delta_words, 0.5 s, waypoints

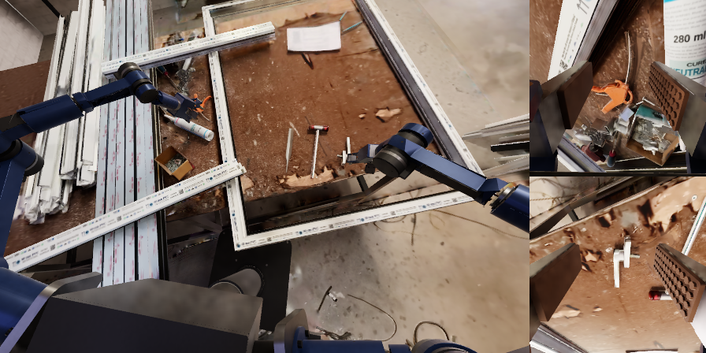R 301 715 316, 3 97 25, -99 -1 14, 58. L -360 751 605, 9 88 47, -64 41 -65, 46. Camera 874, -7 93 35, 100 7 0

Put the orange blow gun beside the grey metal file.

R open 1 L left 36 down 57 away 43 cw 1 tipleft 1 open 3
